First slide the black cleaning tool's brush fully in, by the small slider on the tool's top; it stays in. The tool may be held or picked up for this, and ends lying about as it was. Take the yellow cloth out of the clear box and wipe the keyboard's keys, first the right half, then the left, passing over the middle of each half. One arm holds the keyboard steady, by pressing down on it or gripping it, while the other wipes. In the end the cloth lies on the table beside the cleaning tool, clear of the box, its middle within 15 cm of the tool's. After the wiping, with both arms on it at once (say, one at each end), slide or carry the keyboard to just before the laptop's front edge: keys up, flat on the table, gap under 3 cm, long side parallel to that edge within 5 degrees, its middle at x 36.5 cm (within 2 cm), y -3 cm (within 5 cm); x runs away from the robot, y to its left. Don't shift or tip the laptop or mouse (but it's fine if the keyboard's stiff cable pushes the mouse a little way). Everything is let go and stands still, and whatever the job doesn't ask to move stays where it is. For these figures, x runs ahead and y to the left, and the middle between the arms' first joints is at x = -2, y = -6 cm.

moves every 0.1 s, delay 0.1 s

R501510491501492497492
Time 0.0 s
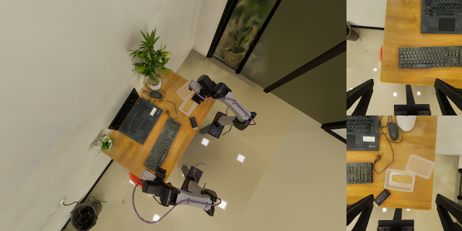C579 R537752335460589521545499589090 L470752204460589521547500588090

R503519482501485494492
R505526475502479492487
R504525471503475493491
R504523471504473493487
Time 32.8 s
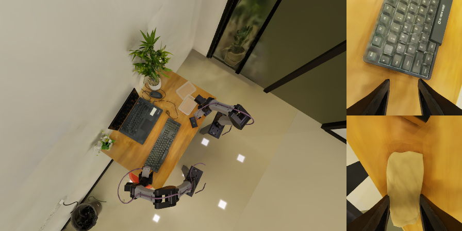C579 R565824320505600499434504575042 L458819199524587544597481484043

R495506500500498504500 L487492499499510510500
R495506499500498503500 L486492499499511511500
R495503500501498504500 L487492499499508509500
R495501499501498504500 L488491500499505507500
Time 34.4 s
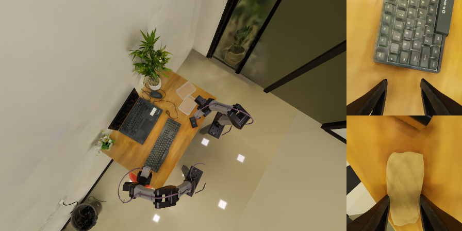C579 R564827320501600499432501574042 L455818198520589541596491472049

L500497500
hold
hold
hold
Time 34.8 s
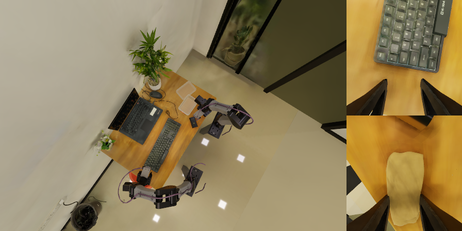C579 R564827320501600499432501574042 L455817198519589541596492472049

hold
hold
hold
hold
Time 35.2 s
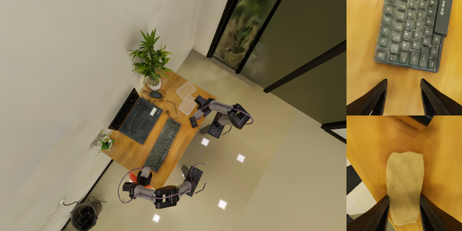C579 R564826320501600499432502574042 L455817198519589541596492472049

hold
hold
R500500500500500500514
R500500500500500500514
R500500500500500500510
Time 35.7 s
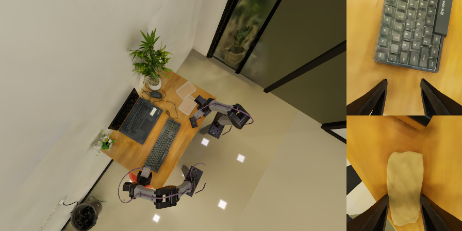C579 R564826320501600499432502574050 L455817198519589541596492472049

hold
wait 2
R500485500499498501500 L499501500500501501500
R500470499497496502500
R499458499496494503500 L499501500499502501500
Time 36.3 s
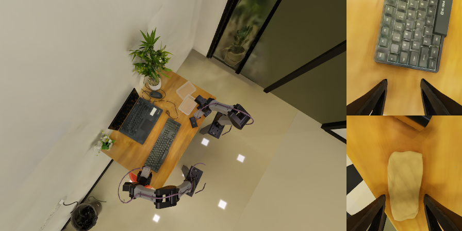C579 R563824320500600499432501573055 L455817198519589541596492472049

R502470495495495501500
R497478486492493499500 L498501500499502502500
R489482479489492499500 L499501500500502502500
R482481481490492501500 L498501499
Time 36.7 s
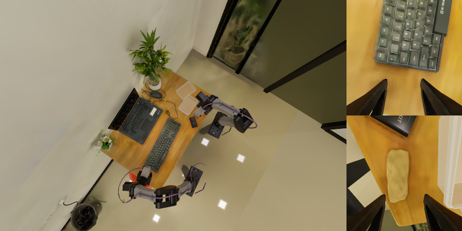C579 R561813321496600498429498570055 L455817199519590540595492471049

R472488480491493502500 L498501499500502502500
R468498478491494501500 L499501500500502502500
R463504476491495501500 L499501500499502502500
R473504484494499501500
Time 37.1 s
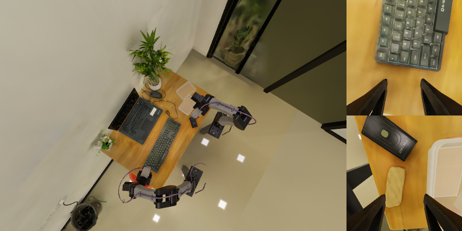C579 R551809316494599490421502562055 L454817198518590539595494469049

R469503487495500503500 L500500500500502501500
R464502487495499504500
R455503484494497505500 L500500500500502501500
R465503488496499504500
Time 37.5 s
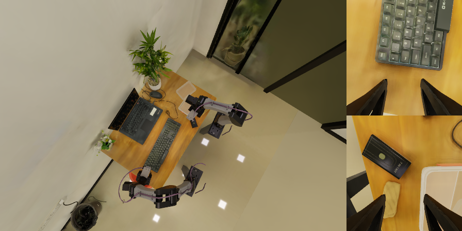C579 R542809311494599485419504558055 L454818198518590539594495467049

R465503487496499504500 L500500499500502501505
R463504486495498504500 L500500500500502501505
R455504483494496504500
R466504487495498504500
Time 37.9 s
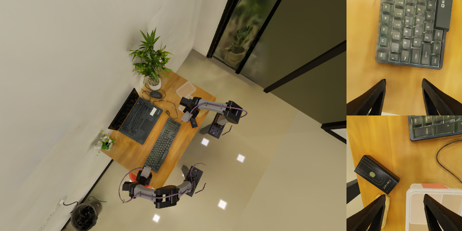C579 R532809308491598481416503554055 L454818198518591538594496466053

R466506487494498504500 L500500500500502501500
R465507487494497504500 L499500500
R459509486493495504500 L499501500499502502500
R462513490494495505500
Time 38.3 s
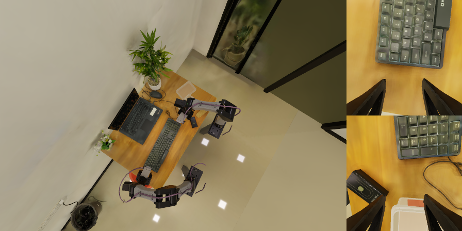C579 R521810304489596476414503550055 L453818198518591538593497464053

R470515494495497504500
R477516497496497503500 L501501499500501500500
R480514498496497503500 L502502499
R482512498497497503500 L502502499
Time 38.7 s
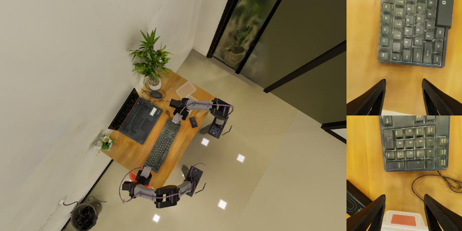C579 R513813304488595472412503548055 L453817198516591537593499463053

R485511498497498503500 L502502499500501500500
R487511498498498502500 L502502499
R488511499498498502500 L501501499
R487511499498498502500
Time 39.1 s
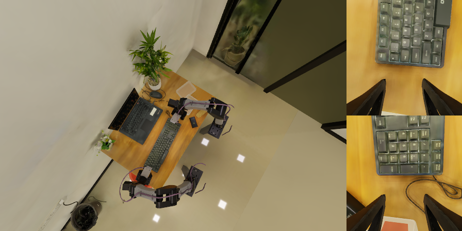C579 R510815304487595470411502546055 L453818198517591537593498462053

R488511499498498502500
R491509498
R493508498
R495506498
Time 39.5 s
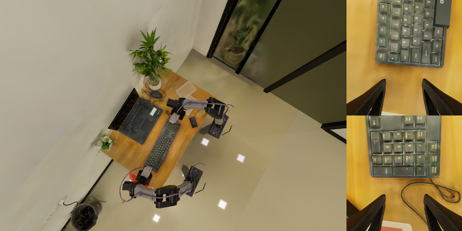C579 R508817304486594470411501545055 L453818198517591537592498462053

R495506498
R496507498
R496507498
R497506498
R498503498
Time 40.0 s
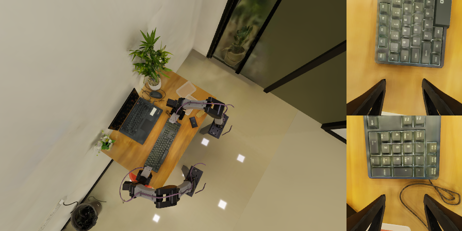C579 R507818304486594469411502545055 L453818198517591537592498462053

R498501499
hold
hold
hold
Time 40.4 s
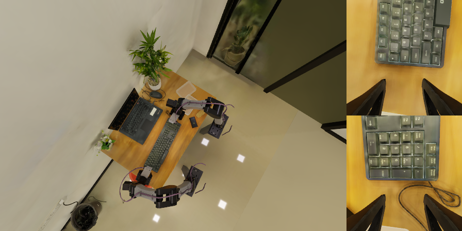C579 R506818304485594468411501545055 L453818198517591537592498462053

hold
R502508497 L501508499
R503517496499500499500 L503517498
R503522495 L505522500
R506525494 L507524501
R503518491 L507520506500502499500
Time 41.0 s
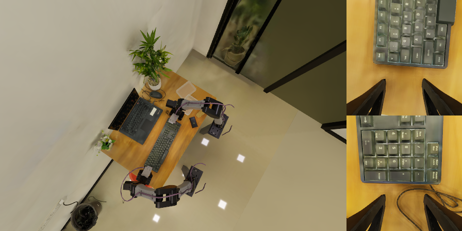C579 R506822303485594468410501544055 L453820198515592537592500462053

R499511489 L508517509500503498500
R497505486 L512514514500504497500
R497503484 L514510518500506497500
R495499480 L517506521500505496500
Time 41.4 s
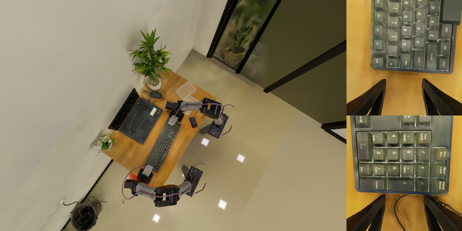C579 R505825301485594468410501544055 L454823201515592537591502459053

R492496473 L518501523500504497500
R488492465 L522497531502503496500
R485487456496499501500 L527493539504501495500
R486485464492499502500 L525491545507500492500
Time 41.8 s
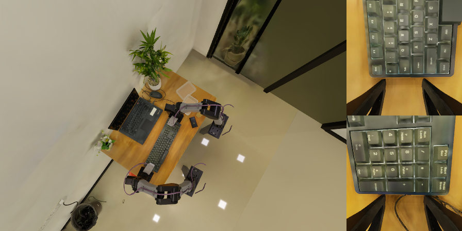C579 R505825301489597476412502547055 L454823202512595528589503454053

R486483473489499504500 L525490553510501490500
R484484486486499506500 L522492564513502488500
R486487504489500506500 L512497558509501489500
R492493512493501504500 L501500538505498492500
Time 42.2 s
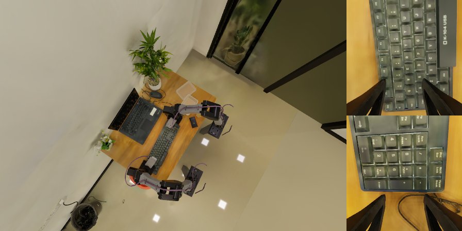C579 R502822297488596473411502546055 L458819216515594531586503449053

R493498519496502502500 L496506529503497492500
R494501519 L497509523502497492500
R493501519 L496509522501497492500
R495500517 L497508522501498493500
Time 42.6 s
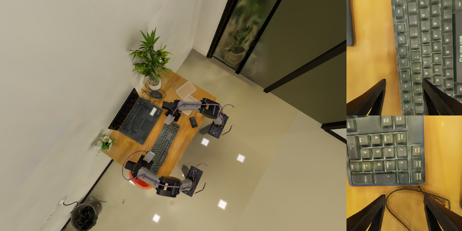C579 R498821302484594469412501548055 L454818225515593533586504449053

R500500512 L502508516501498492500
R501500508 L502509511501498492500
R501501506499501497500 L502510508501497492500
R499501507499501497500 L500510509501498493500
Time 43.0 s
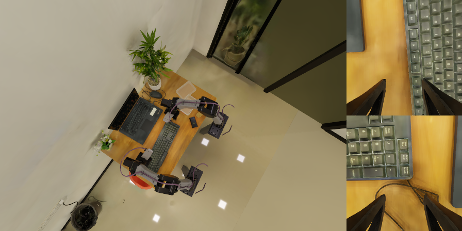C579 R495820306483594469412500548055 L451817229516593533586504449053

R498501507 L500510509501498493500
R499501507 L501509510501498493500
R502504505 L504512508501498493500
R504506504 L507515506501498493500
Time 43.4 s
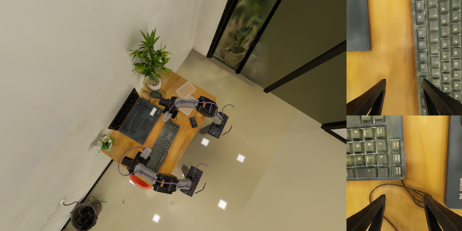C579 R493820307483594469412500548055 L448817230515593533586504449053

R506506503 L508515505501498493500
R505504503 L508514505501499493500
R505503503 L508514505502499493500
R505502503 L508513505502499493500
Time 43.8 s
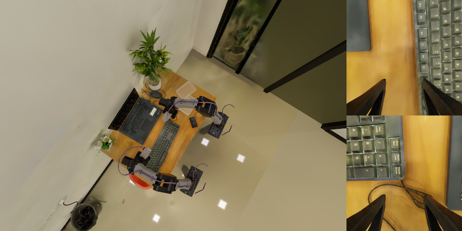C579 R493821307484594468412501547055 L448818230516593533586503449053

R505502503 L508512505502499494500
R505502503 L507512505501499494500
R505502502 L506510504501499495500
R504502501 L505506503501499496500
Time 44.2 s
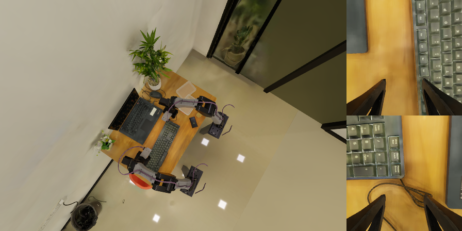C579 R493821308484594469412501548055 L449820231519592534586501450053

R504502499 L503502502
R504502499 L503502502
R503502499 L502502501
R503502499 L502502500
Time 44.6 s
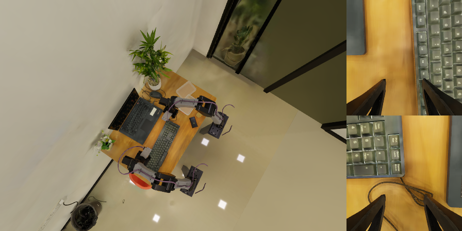C579 R493821308484594468412502548055 L450820232520592535587500450053

R502502500 L502502500
L502502500
L502502500
L501502500
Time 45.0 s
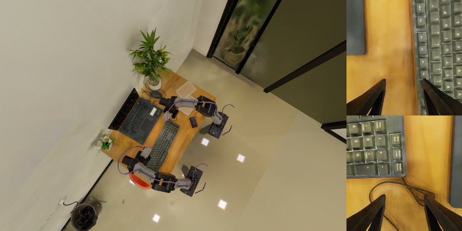C579 R494822308485594468412503548055 L450820232520591535587500450053

L501502500
L502502500
L502502500
L502502500
R506505510 L495507490
R511510521501500501500 L490512479
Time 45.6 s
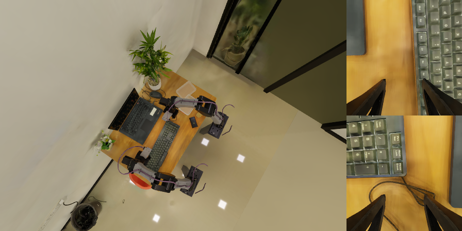C579 R494822308485594468412503548055 L450820232520591535587500451053

R515511530 L484513470
R514508533 L480515462498501502500
R508496525501498503500 L477507457494502505500
R504485517501498503500 L474500451490503507500
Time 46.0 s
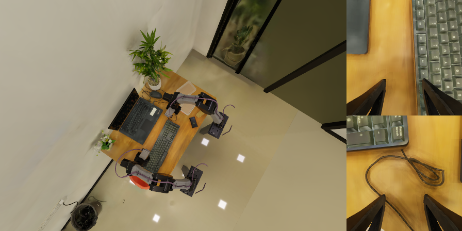C579 R500825317486594468414504551055 L449820231526586544588498453053

R505462508501497503500 L479477452488504509500
R505439504501497503500 L488454457489504509500
R503419503502498504500 L499433466492504507500
R500430502502499505500 L503438477494504506500
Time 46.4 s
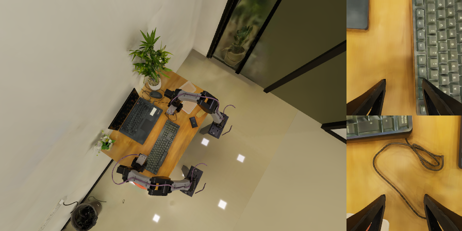C579 R503819320487594467413506549055 L445818220525588540588496453053

R506431501501500503500 L504427479495504507500
R510456498 L505446481495503506500
R508470497 L504461482495502505500
R504479497 L503474484496502505500
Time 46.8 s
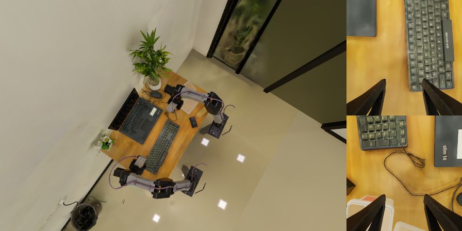C579 R503803321485593468413503549055 L445803218525589539587497451053

R501482498 L500480486496502506500
R498482500502499504500 L498480486496502507500
R497482500502499504500 L496481487496501507500
R496483501502499504500 L496481489497501507500
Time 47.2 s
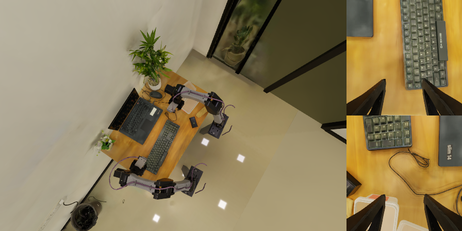C579 R504802320487593467413506549055 L447802217526589537587495451053

R496488501502500504500 L497485493498501506500
R498495501 L498493497499501503500
hold
R500503500 L499503500
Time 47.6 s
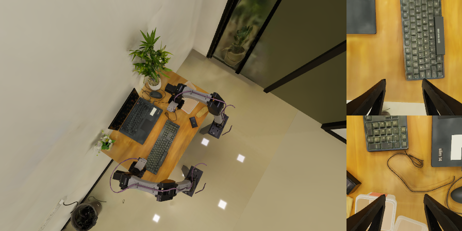C579 R503797321484593469413501549055 L446797214521591535587500450053

R500504500 L499504501
R500504500 L500504501
R500503500 L500504501
R500503500 L500504501
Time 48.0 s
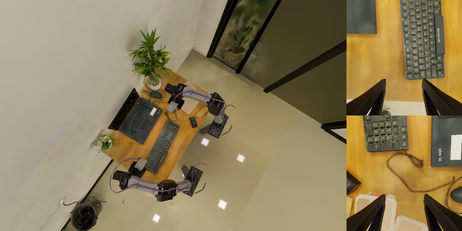C579 R503797321483593469413501549055 L446796214520592535586500450053

R500503500 L500504501
R501503500 L500504501
R501502500 L500504501
R500502500 L500504501
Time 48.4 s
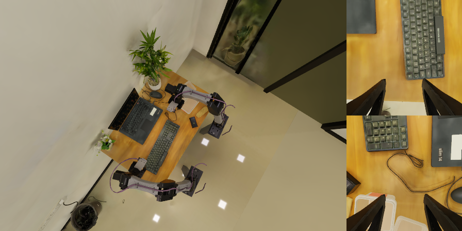C579 R503798321483593469413501549055 L446797214521592535586500450053

L500503501
hold
hold
hold
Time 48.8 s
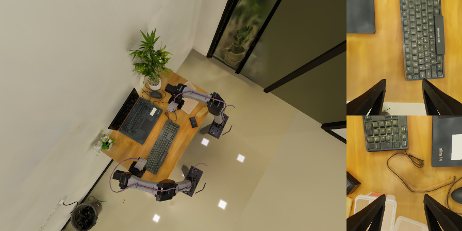C579 R503798321483593469413501549055 L446797214521591534586499450053

R501511490499499500500 L503510490500497500500
R502521479 L506521480501495500500
R503526475498498500500 L508526475501493500500
R499523471499498502500 L505522472501493504500
R494517474500498506500 L499515475501494508500
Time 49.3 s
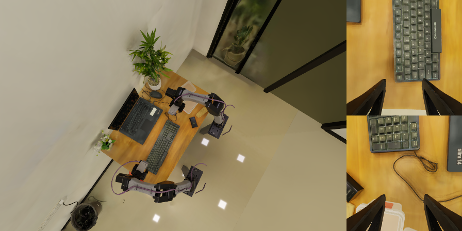C579 R507807315488593465412506547055 L450807208526590535589492455053

R493515477500499506500 L499511478501495509500
R492507485501500506500 L496504485501497509500
R491505488501500506500 L496504487501498508500
R493504489501500505500 L497502489501498508500
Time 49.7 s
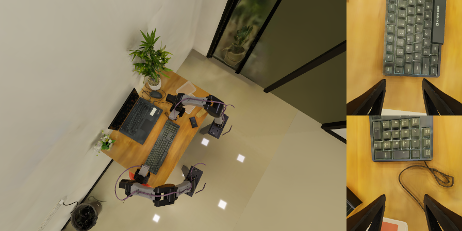C579 R507814308488593464411506545055 L451813201522590537592493461053

R495505487500500504500 L499502488501498506500
R495504487500500504500 L500501489501498506500
R495502490500500504500 L498499492500499506500
R495500491500500503500 L499498494500500505500
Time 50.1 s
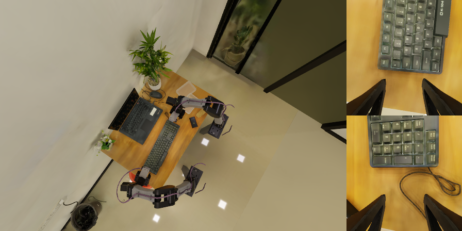C579 R507817305487592464411505545055 L452817197520590538593495465053

R495499492500500503500 L499497494500500505500
R496500492 L500498493500499505500
R498502491 L502499492500499504500
R498500492 L501497494500500504500
